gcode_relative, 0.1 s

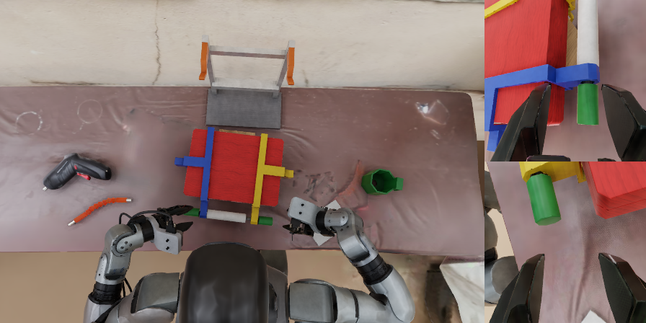R 143 -140 89, 1 62 -79, 92 -31 -24, 40. L 139 123 127, 29 -74 -61, -87 6 -49, 40. Camera 158 2 860, 17 -1 -98, 4 -100 2

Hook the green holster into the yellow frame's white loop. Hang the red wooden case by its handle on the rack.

T1 G91 G1 X3.2 Y-8.3 Z-1.9 A-0.6 B-1.0 C-3.9 S41.2
T2 G91 G1 X2.8 Y-4.3 Z9.0 A-2.7 B1.8 C-1.6 S41.4
